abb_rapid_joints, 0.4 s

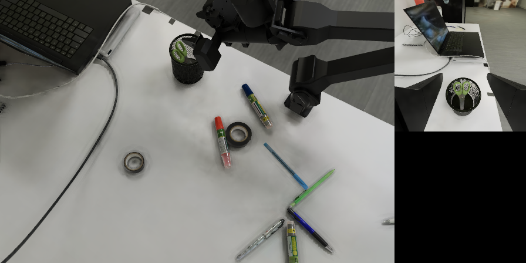R joints -67 40 29 -17 12 6, 76 -268 196, 15 -87 -47, -99 -17 1, 70. Camera 528 55 925, -32 -22 -92, -57 82 0
MoveAbsJ [-67.0,39.9,28.7,-17.4,11.8,5.8], vmax, fine, tool0;
g_MoveTo 69.6;

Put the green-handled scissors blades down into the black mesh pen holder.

MoveAbsJ [-67.0,40.0,29.4,-18.1,11.8,5.8], vmax, fine, tool0;
g_MoveTo 69.1;
